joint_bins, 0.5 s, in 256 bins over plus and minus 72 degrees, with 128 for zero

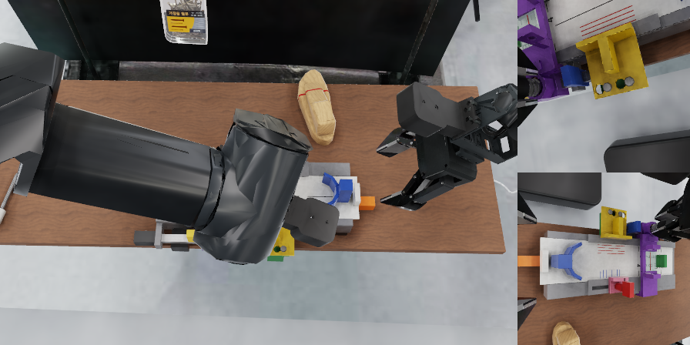R joints -62 -53 81 -86 -28 15 58, 484 -190 217, -2 58 -82, 100 4 1, 71. L joints -91 5 -118 -95 46 73 -37, 408 50 182, 5 24 -97, -98 21 0, 24. Camera 144 -27 936, 42 2 -91, 5 -100 0

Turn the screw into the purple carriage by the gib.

128 128 128 128 128 128 128 168 130 128 129 129 125 129 127 0
